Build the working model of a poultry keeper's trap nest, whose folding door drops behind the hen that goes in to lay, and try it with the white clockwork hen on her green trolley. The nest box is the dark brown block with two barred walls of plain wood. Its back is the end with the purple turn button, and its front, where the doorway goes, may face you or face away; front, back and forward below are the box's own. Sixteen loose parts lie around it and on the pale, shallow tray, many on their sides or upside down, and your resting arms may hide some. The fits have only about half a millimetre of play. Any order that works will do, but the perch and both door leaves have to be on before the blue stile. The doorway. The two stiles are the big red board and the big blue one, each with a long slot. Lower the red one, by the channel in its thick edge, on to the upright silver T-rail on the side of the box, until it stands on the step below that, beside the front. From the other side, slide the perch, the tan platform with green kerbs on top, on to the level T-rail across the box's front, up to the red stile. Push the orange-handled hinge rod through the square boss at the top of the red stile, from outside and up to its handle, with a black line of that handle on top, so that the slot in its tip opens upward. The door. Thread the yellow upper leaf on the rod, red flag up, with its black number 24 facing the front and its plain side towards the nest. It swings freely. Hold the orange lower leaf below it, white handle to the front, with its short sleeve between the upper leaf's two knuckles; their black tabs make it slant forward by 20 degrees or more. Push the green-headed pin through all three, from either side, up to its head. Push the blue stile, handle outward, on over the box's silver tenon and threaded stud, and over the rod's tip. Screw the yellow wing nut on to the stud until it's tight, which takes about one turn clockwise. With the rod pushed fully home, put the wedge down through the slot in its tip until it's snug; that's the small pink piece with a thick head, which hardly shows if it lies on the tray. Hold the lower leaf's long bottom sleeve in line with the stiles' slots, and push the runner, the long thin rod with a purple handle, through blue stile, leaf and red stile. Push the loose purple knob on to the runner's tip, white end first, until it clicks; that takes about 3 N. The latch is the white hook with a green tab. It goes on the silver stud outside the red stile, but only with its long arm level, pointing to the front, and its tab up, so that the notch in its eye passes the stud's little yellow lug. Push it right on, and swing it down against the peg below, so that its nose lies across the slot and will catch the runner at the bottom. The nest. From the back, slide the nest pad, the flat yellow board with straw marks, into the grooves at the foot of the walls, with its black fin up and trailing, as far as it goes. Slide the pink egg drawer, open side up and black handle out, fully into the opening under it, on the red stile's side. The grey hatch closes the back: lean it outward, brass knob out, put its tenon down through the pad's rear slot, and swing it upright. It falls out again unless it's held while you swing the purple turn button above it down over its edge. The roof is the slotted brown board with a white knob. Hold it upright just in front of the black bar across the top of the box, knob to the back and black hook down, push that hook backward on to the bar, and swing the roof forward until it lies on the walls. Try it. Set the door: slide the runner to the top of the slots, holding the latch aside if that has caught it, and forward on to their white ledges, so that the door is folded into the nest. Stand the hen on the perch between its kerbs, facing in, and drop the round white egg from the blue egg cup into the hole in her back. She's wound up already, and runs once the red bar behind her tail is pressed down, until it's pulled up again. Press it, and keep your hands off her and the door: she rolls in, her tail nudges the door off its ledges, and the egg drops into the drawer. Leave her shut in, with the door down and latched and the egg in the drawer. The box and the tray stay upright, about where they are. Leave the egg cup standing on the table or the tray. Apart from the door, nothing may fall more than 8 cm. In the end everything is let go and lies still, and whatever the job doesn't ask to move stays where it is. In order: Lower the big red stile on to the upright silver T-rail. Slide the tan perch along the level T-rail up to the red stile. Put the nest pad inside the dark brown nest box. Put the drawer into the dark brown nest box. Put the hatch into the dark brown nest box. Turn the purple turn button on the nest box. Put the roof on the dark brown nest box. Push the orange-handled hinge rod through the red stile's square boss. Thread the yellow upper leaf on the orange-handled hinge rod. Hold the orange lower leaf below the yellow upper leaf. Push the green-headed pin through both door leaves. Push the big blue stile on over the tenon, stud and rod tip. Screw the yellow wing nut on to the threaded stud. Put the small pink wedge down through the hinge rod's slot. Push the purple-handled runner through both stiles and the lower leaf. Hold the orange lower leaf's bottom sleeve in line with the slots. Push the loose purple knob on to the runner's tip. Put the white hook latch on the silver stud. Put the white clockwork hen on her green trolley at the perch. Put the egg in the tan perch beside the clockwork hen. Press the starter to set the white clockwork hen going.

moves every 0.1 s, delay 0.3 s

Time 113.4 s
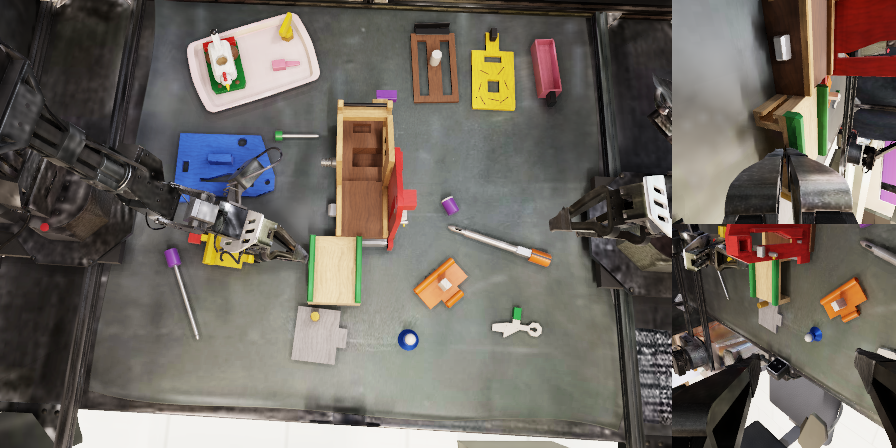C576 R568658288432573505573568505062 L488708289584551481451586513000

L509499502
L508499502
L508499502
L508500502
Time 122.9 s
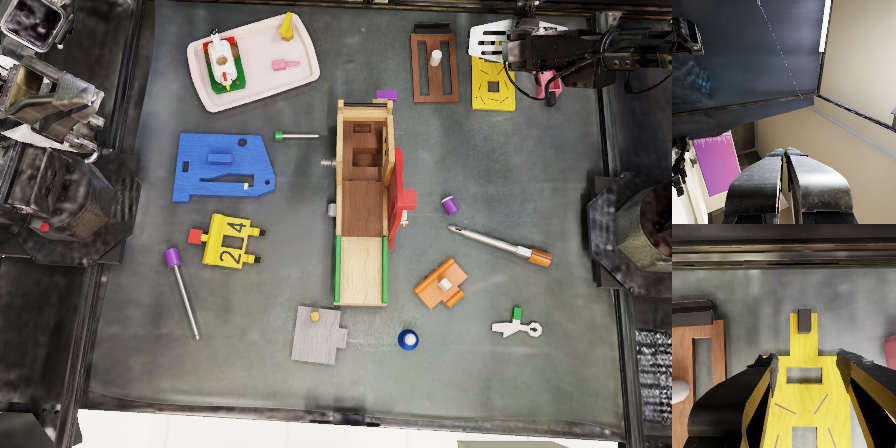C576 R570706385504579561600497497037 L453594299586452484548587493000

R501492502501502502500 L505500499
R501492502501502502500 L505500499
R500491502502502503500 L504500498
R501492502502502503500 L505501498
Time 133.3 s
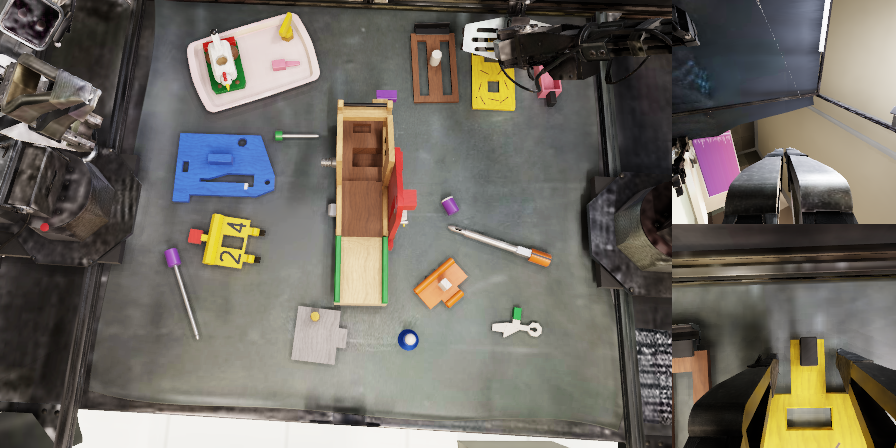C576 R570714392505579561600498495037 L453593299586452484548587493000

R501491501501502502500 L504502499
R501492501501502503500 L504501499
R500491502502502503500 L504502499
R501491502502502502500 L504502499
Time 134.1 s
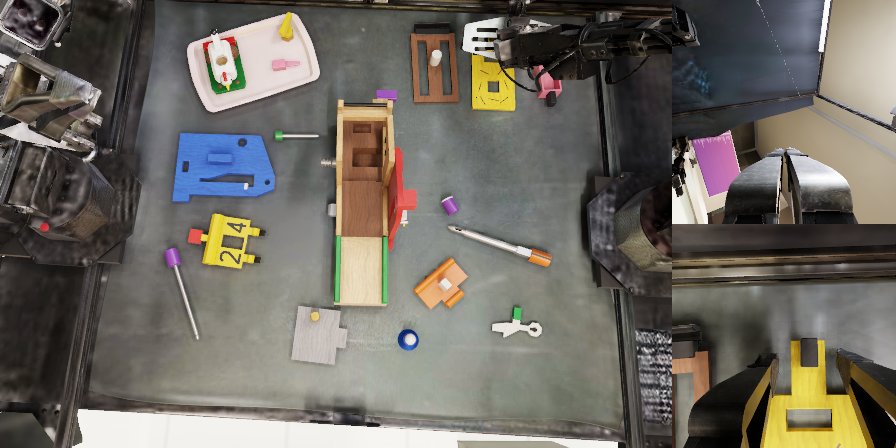C576 R570714393504579562600498495037 L453593299586452484548587493000

R500491502502502503500 L503501499
R501491502502502503500 L503502499
R502491502502502502500 L504502499
R501491502501502502500 L503501499
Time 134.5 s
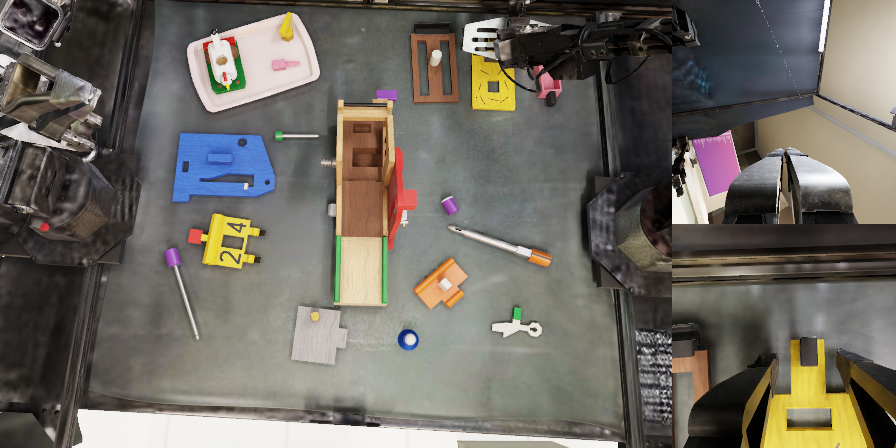C576 R570715392505579561600498495037 L453593299586452484548587493000

R502492501501502502500 L503501499
R501491501501502503500 L504502499
R500491502502502503500 L503502498
R501491502502502503500 L503501499
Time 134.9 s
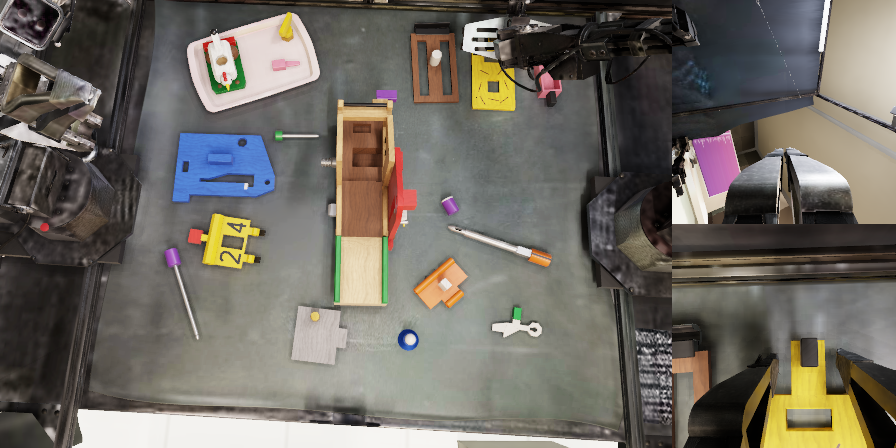C576 R570715392505579561600498495037 L453593299586452484548587493000

R501491502502502503500 L503502498
R502491501501502502500 L503501498
R502491501501502502500 L503501498
R502492502501502502500 L503501498
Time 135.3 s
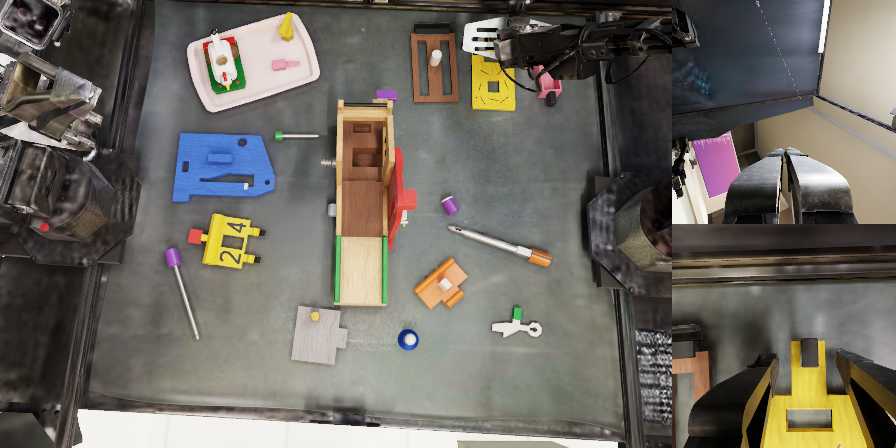C576 R570714393504579562600498495037 L453593300586452484548587494000

R501490502502502502500 L503502498
R501490502502502503500 L504502498
R501491502502502502463 L503501498
R501491502502502503463 L503502498
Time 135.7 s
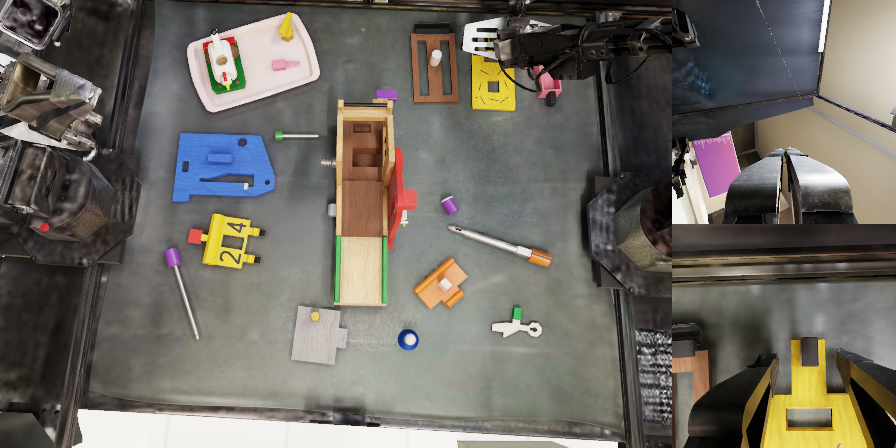C576 R570715392504579561600498495037 L453593300586452484548587494000

R501491501501502502478 L503502498
R502492501501502503480 L503501498
R501492501501502503480 L503501498
R501492501501502503480 L503501498
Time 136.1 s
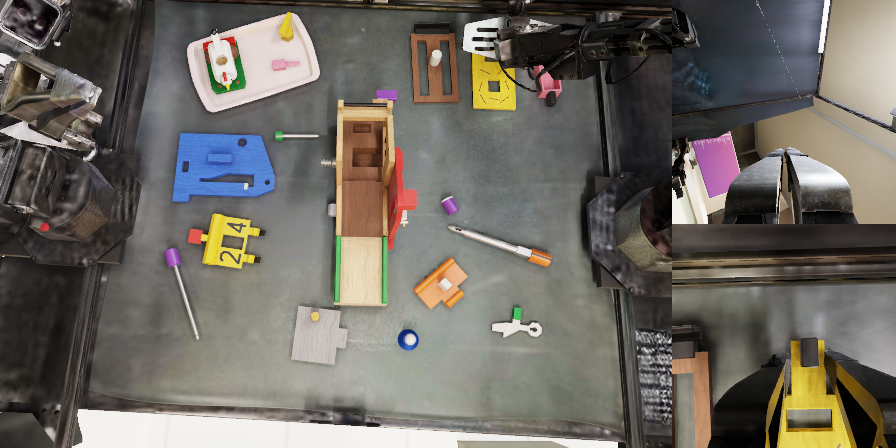C576 R570714393505579562600498495021 L453593300586452484548587493000

R500481501502502503490 L503502498
R500469502502502502490 L503501499
R494454505505501504490 L504502499
R488444508507500505491 L504502499
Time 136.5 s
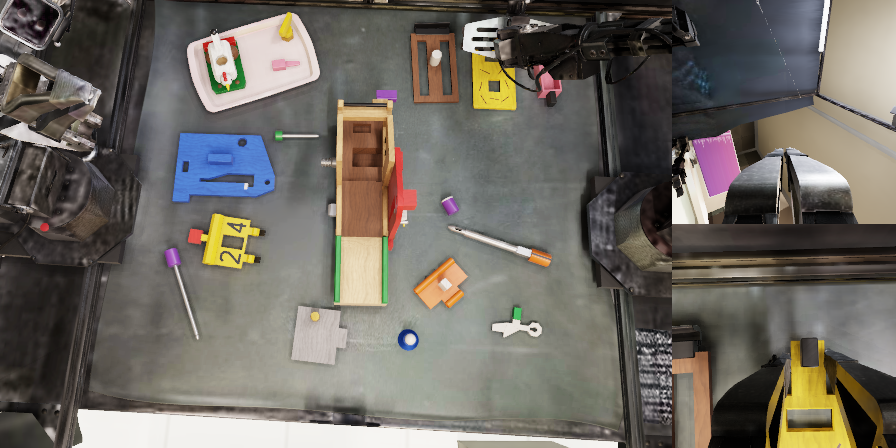C576 R570714392505579561600498496020 L453593299586452484548587493000

R481435510511499507492 L503501499
R476430509512499508492 L504502499
R475427506513498508492 L503501499
R477425504513498508492 L503501499
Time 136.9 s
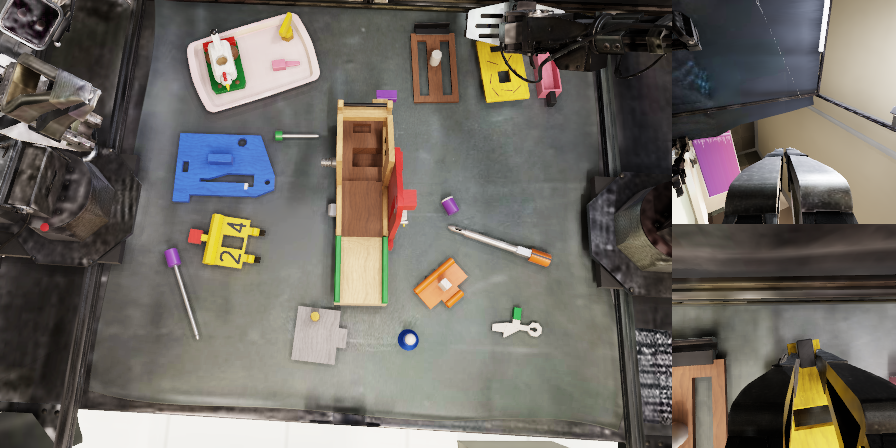C576 R569702394504576565600498497009 L453593299586452484548587494000

R479423501513498509492 L503501499
R481421499513499510492 L503501499
R485421496513499510492 L503502498
R488420493512499510492 L503501498
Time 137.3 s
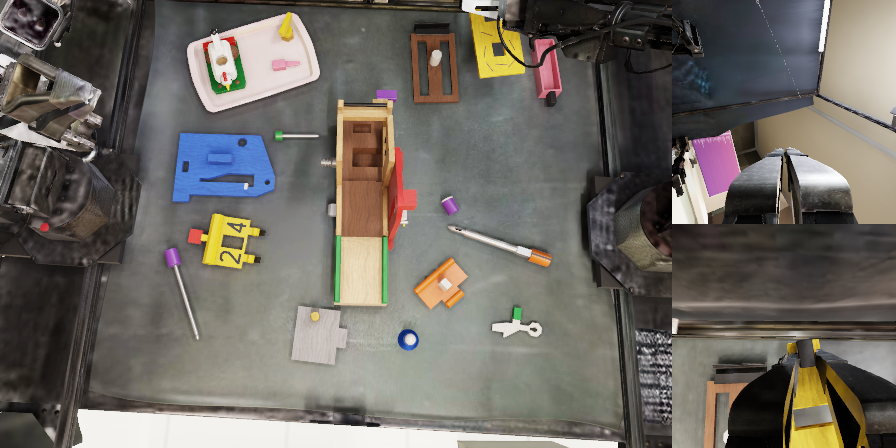C576 R561681396497567574600504500009 L453593299586452484548587493000

R491420489512499510492 L503501498
R494420487511499511492 L503502498
R497421484511499511492 L503502498
R500422483510499511492 L503501498
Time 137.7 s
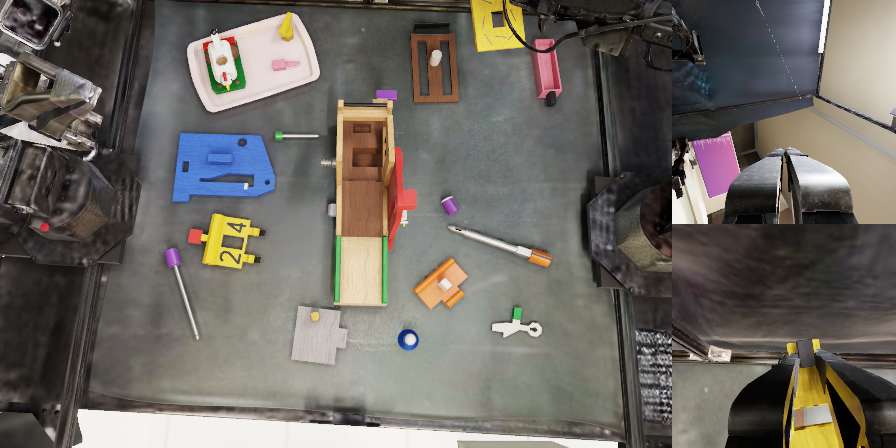C576 R556659395491557582599511503009 L453593300586452484548587493000

R502425482509499511492 L503502498
R503429481508499511492 L503501498
R496450487505499509492 L503501499
R487470493502499507492 L503501498
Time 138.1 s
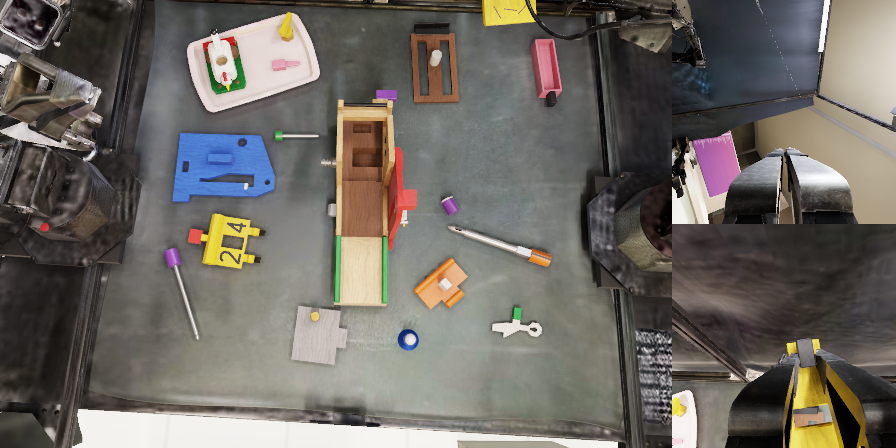C576 R555637390486548587598519506009 L453593299586452484548587494000

R478494500498499504492 L503502498
R473510504496500501492 L503502498
R474515506495500500492 L504502499
R474516506495500500492 L504502498
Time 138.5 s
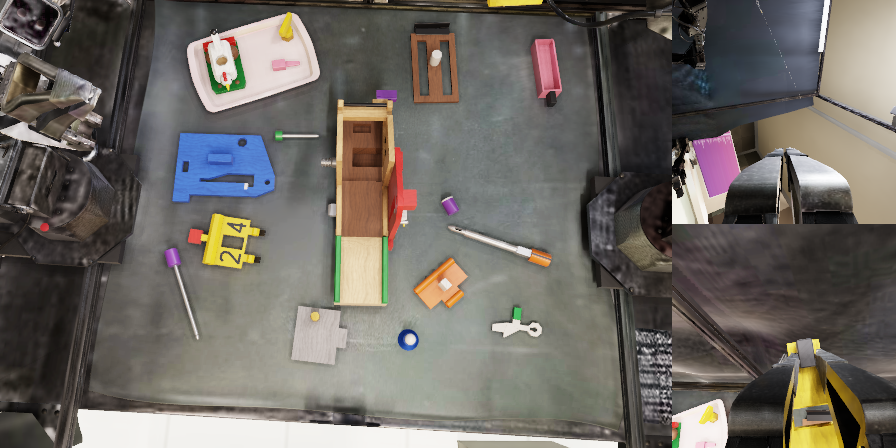C576 R551628388483546587597524507009 L453593299586452484548587494000

R474518506495500501492 L504502498
R475518505495500501492 L504502499
R475519504495500501492 L503502498
R476519504496500500492 L503501499
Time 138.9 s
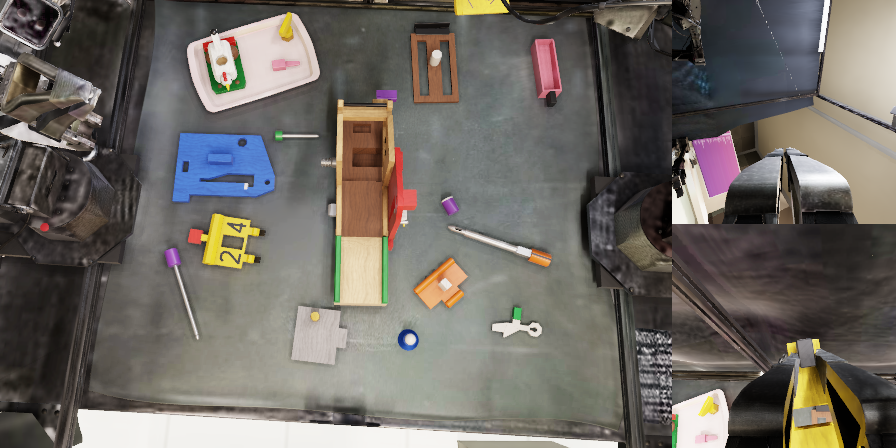C576 R542639391485553584598520505009 L453593299586452484548587493000

R476519503496500500492 L503501498
R477520502496500501492 L504502499
R477520502495500501492 L503501499
R477520502496500501492 L504502499
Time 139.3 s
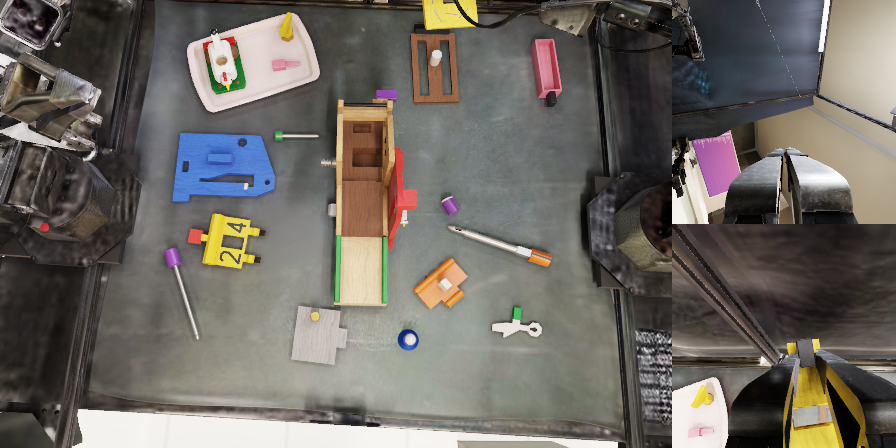C576 R534651393488559580599515504009 L453593299586452484548587493000

R479520501496501501492 L503501499
R479520500496501501492 L503501499
R479519500496501502492 L504502499
R480521499496501502492 L504502499
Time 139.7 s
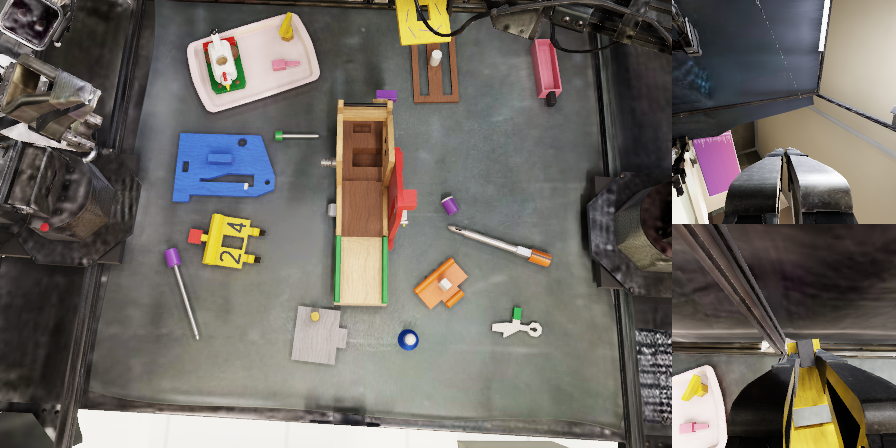C576 R526664395491565575599511502009 L453593299586452484548587493000

R480521498496501501492 L503501499
R481520498496501501492 L504502499
R482521497497501501492 L503501499
R483521497497501501492 L503502498
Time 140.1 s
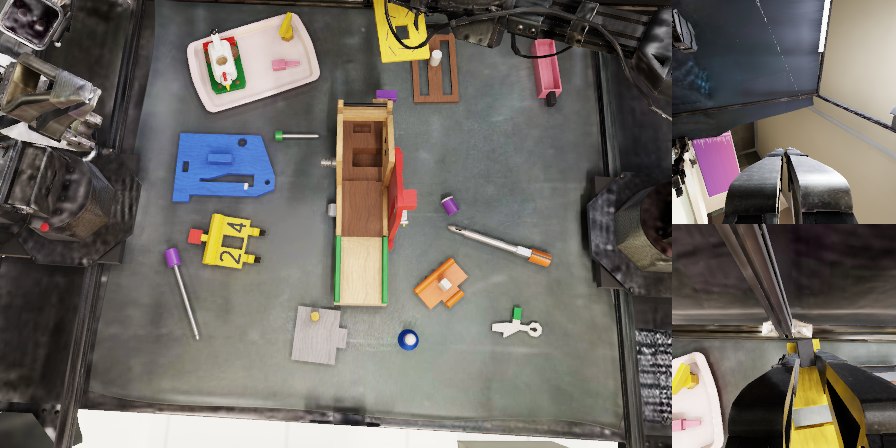C576 R520678395495571571600506501009 L453593299586452484548587493000

R483520497497501502492 L504502499
R484519496497501502492 L504502499
R485515495497501502492 L503501499
R486510495498501503492 L503501499
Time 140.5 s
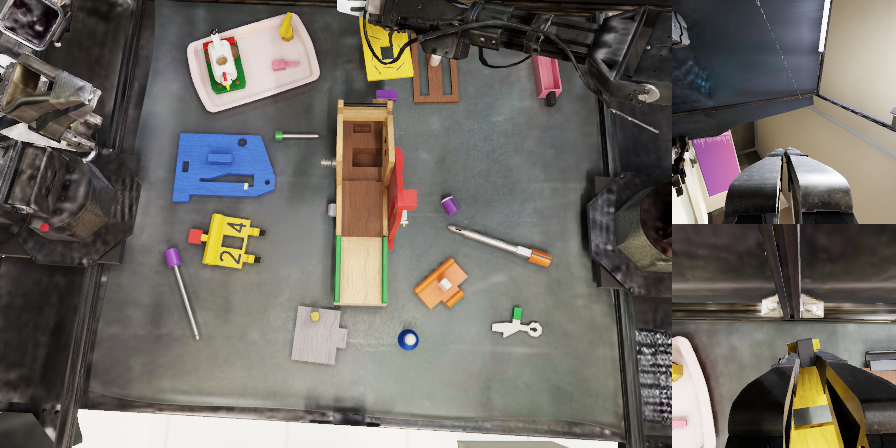C576 R516692395499575566600502500009 L453593299586452484548587493000

R489503497499501503492 L504502499
R490498494499501503492 L503502498
R490494493500501504492 L503502498
R491490492501501504492 L503501499
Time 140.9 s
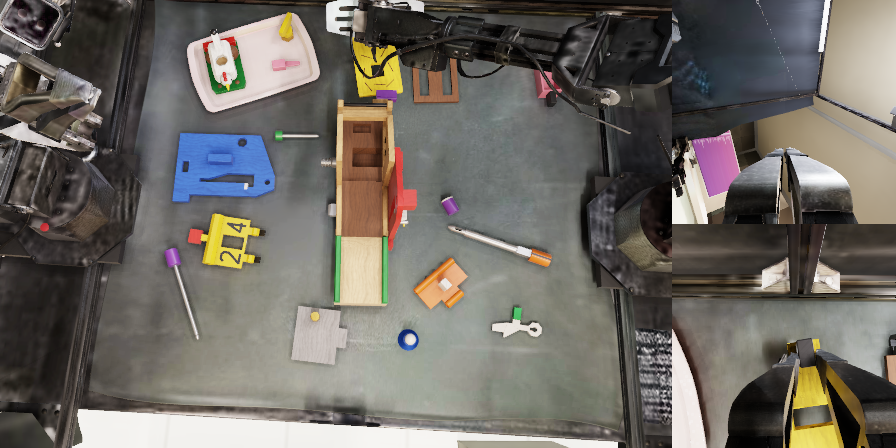C576 R514703393502578563600498499009 L453593299586452484548587493000

R491489493501501504492 L503501498
R493486495501500504492 L503502498
R494483495501501504492 L503502498
R493481493501501504492 L503501498
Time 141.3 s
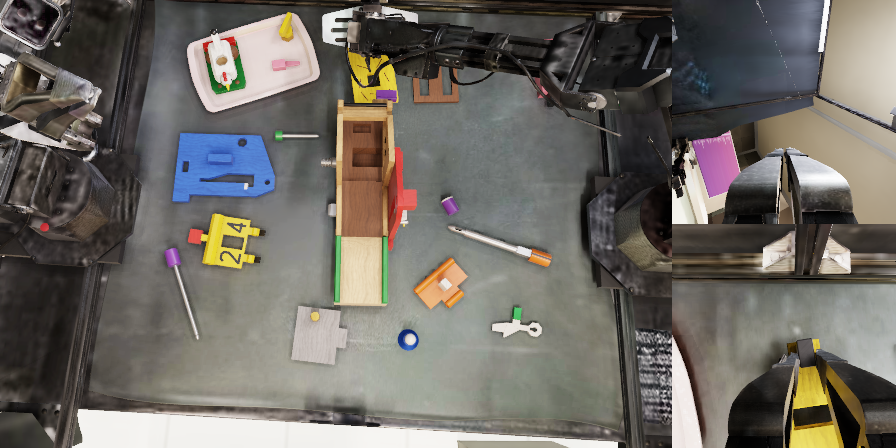C576 R512707391503579561600497499009 L453593299586452484548587493000

R494482491501501504492 L503501498
R493482490502500505492 L503501498
R494481493502500505492 L503501498
R496481496502500504492 L504502499
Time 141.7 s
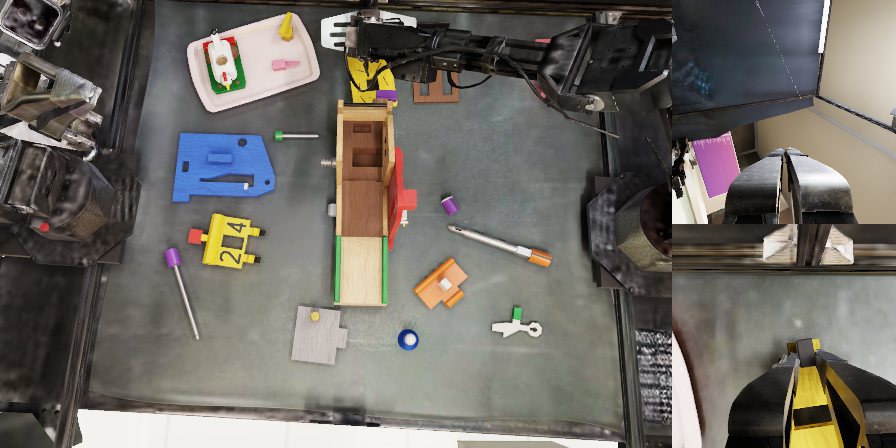C576 R512708390503579561600497498009 L453593300586452484548587494000

R497479498502501504492 L504502499
R497479498502501504492 L504502499
R496479498502500504492 L504502499
R496479498502500504492 L504502499
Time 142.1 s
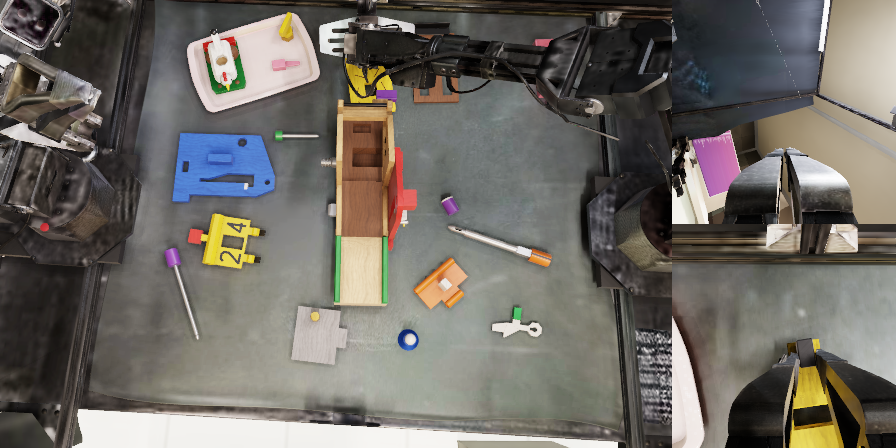C576 R512709388503579561600497499009 L453593299586452483548587493000

R497479498501500504492 L503501499
R497479499502501504492 L504502499
R497479499502501504492 L504502499
R496479498502500504492 L503501499
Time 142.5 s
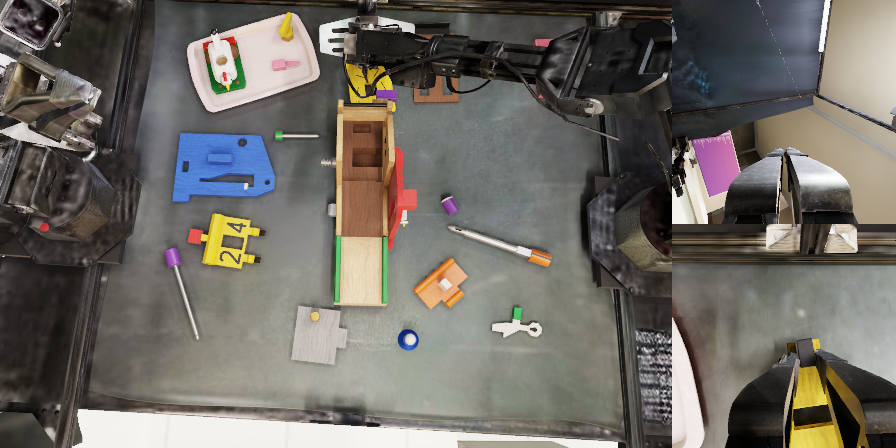C576 R512709388503579561600497498009 L453593299586452484548587493000

R496479498501500504492 L503502499
R496479498502500504492 L504502499
R496479498502500504492 L504502499
R496478498502500504492 L504502499
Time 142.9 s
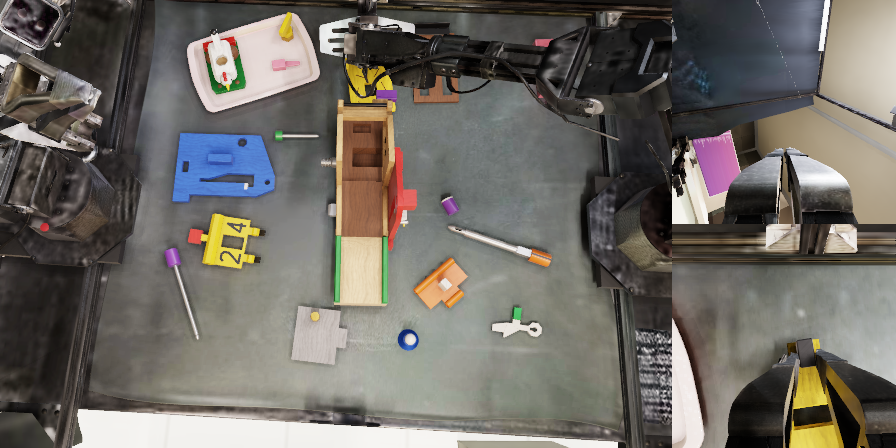C576 R512709388503579561600497498009 L453593299586452483548587493000

R497479498501501504492 L504502499
R496479498501501504492 L504502499
R496479498502500504492 L504502499
R495478499502500505492 L503502498
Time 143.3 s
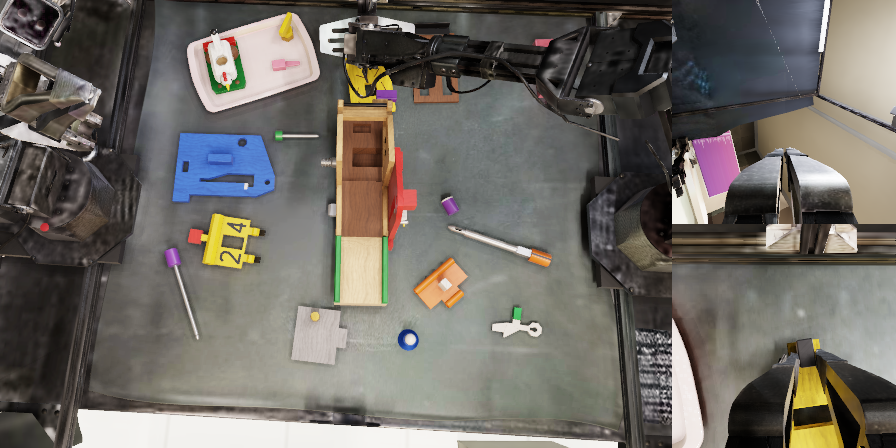C576 R512709388503579561600497498009 L453593299586452484548587493000

R496479499502500505492 L504502499
R496479498502500504492 L504502499
R496478498502500504492 L504502499
R497478499502501504492 L504502499
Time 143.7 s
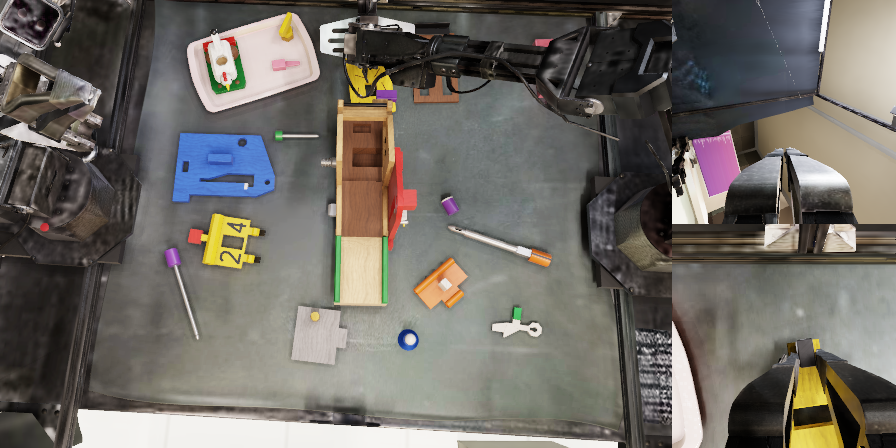C576 R512709388503579561600497498009 L453593299586452484548587493000

R496478499502501504492 L504502499
R496478498502500504492 L504502499
R495477499502500505492 L502501499
R495478498502500505492
R496478499502500505492
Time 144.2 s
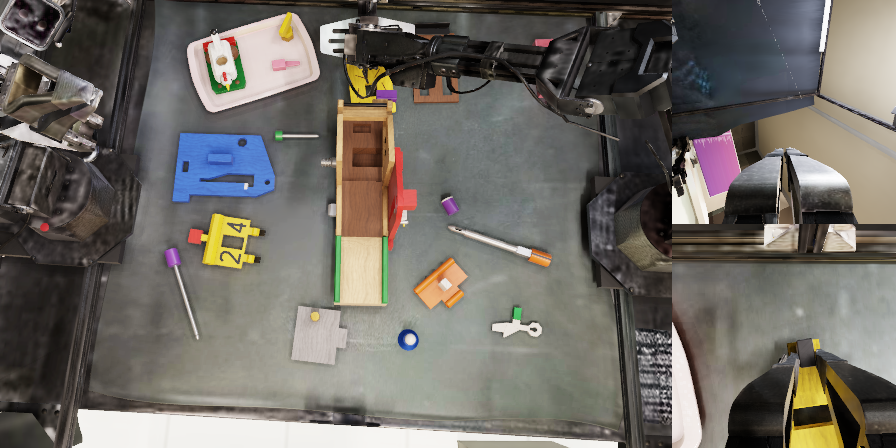C576 R512709388504579561600497498009 L453594299586452484548588494000

R496478499502500504492
R496477499502501504492 L502501499
R496477499502501505492 L502500499
R495478499502500505492 L502501499
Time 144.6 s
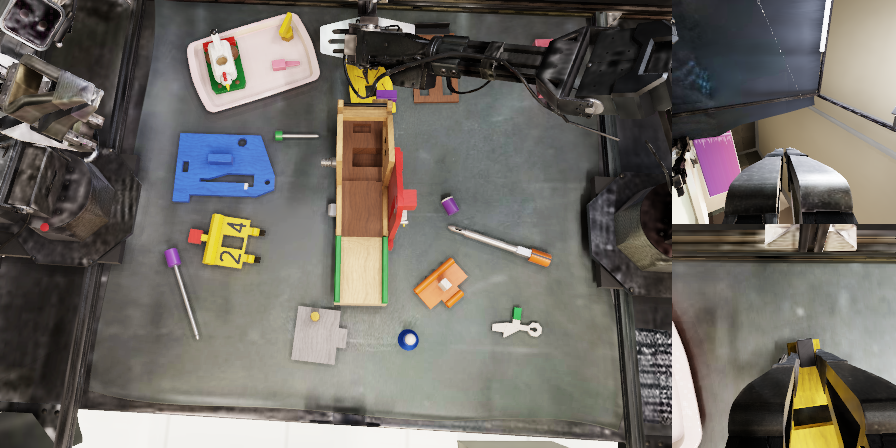C576 R512709388503579561600497499009 L453594299586452484548588493000

R495477499502500505492
R496478499502501504492 L502501499
R496477499502501504492
R495478499502500505492 L502501499
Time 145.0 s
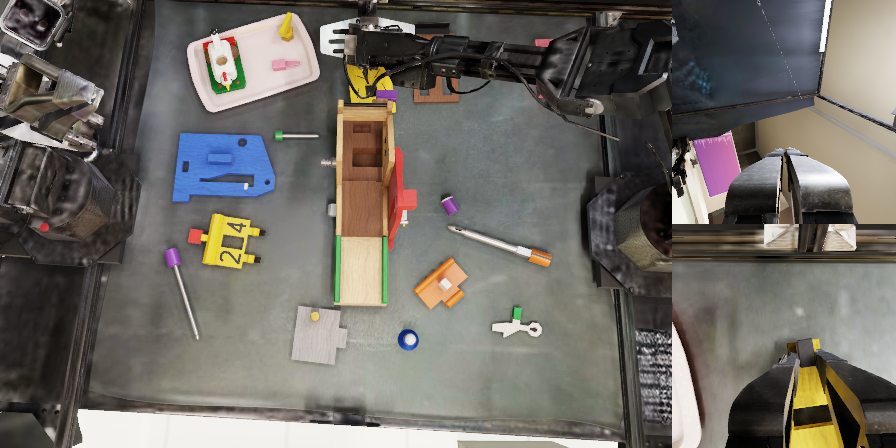C576 R512709388503579561600497498009 L453594299586452484548588493000

R495478499502500505492 L502501499
R495476499502500505492 L502501499
R496478499502500505492 L502501499
R495477499502500505492 L502501499
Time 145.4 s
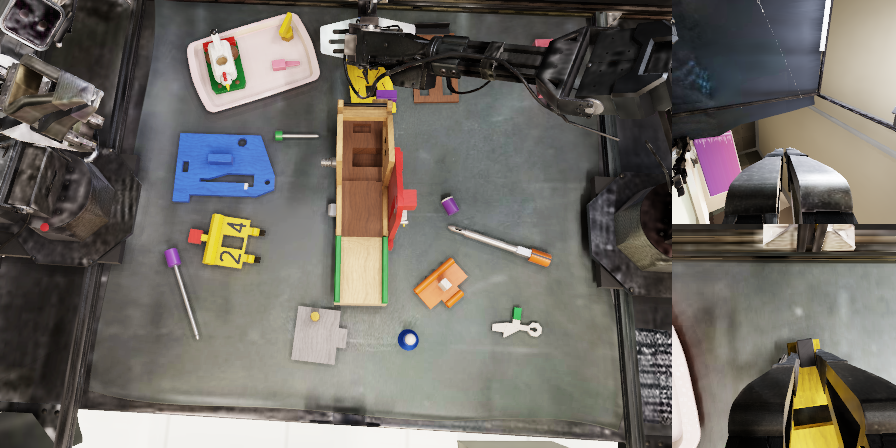C576 R512709388503579561600497498009 L453594299586452484548588493000

R496478499502501504492 L502501498
R496477499502501504492 L501500498
R496478499502501504492 L501500499
R495477499502500505492 L502501499
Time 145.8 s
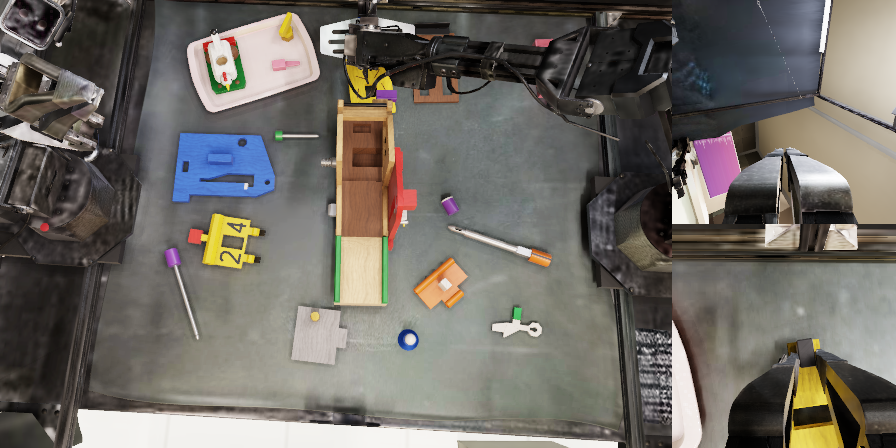C576 R512709388503579561600497499009 L453594299586452484548588494000

R494477499502500505492 L502501499
R495477499502500505492 L502501499
R495477499502500505492
R495477499502500505492
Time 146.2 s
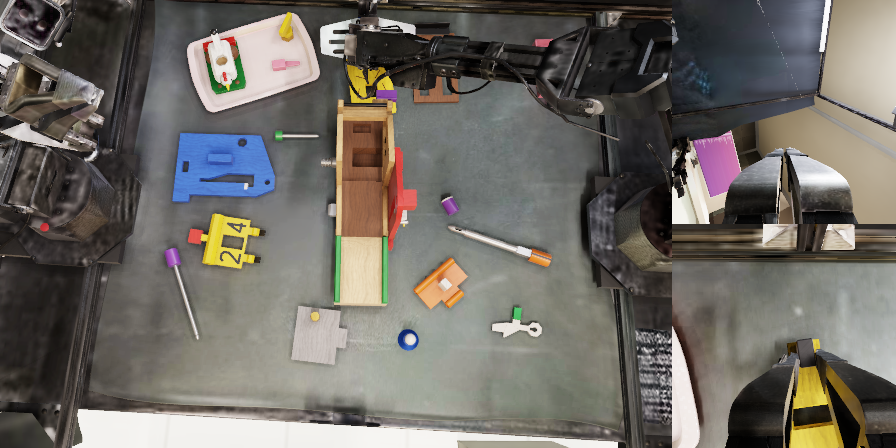C576 R512709388504579561600497498009 L453594299586452484548588494000

R495477499502501505492
R496477499502501505492 L502501499
R496477499502500504492
R495477499502500505492
R496477499502500504492
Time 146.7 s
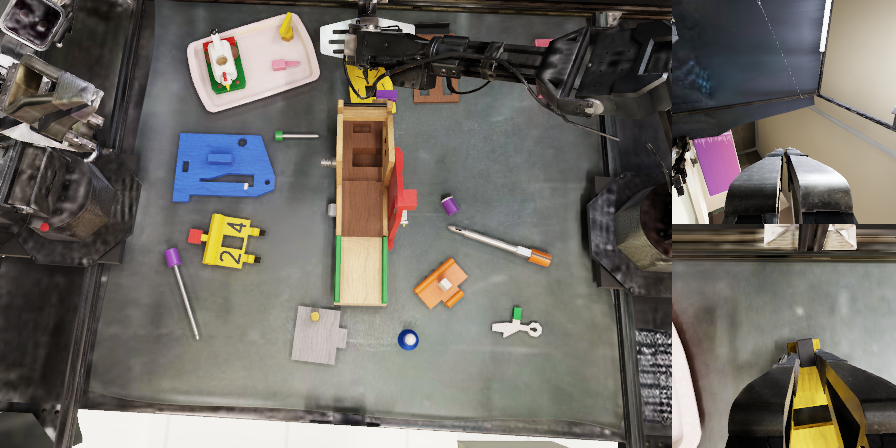C576 R512709388503579561600497498009 L453594299586452484548588493000

R496477499502500504492
R498472499501504506492 L502501499
R500467499501507509492 L502501498
R500462500501510510492
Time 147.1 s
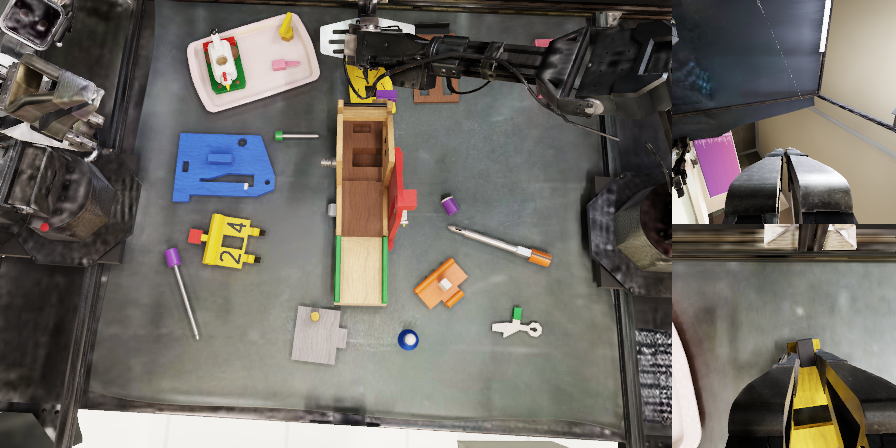C576 R512709388503579561600497498009 L453594299586452484548588493000

R500457501502510511492
R496459500502508510492
R491463499503504508492
R488465497503502507492
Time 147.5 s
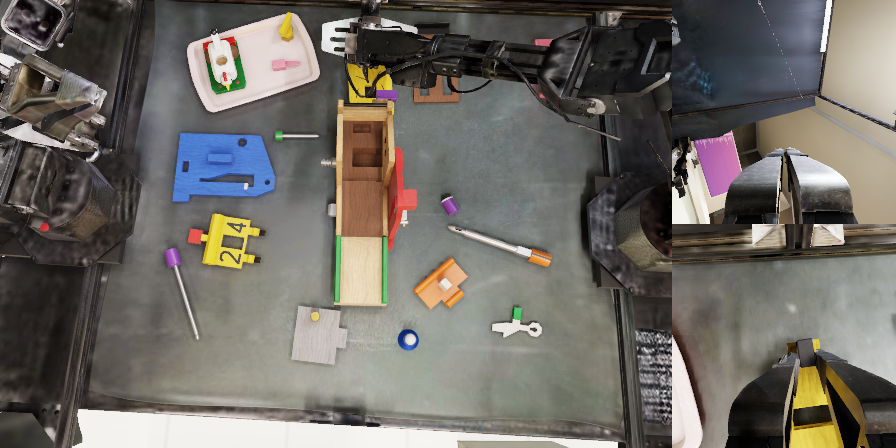C576 R514707387506580559599500490009 L454594299586452484547588494000

R489468496503501507492
R489472494502500507492
R491474493502501506492
R492475492502501506492
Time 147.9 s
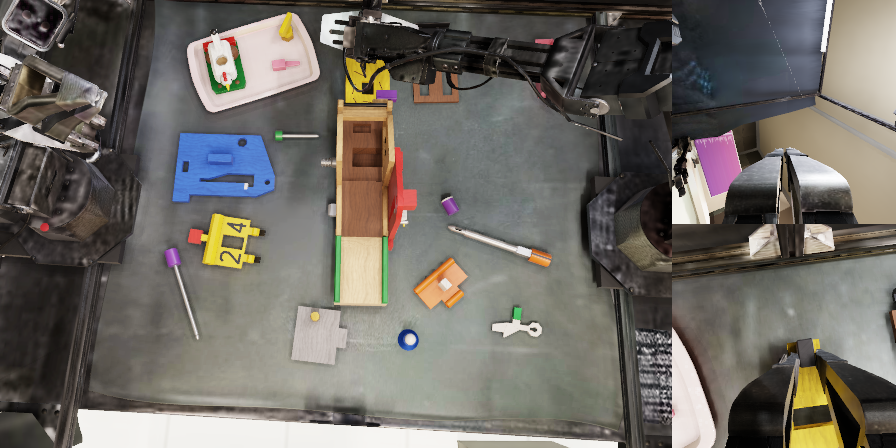C576 R513705386507580559599502487009 L454594299586452484547588494000

R492475492502501506492
R493475495502500506492
R494475496502500506492
R493475495502500506492
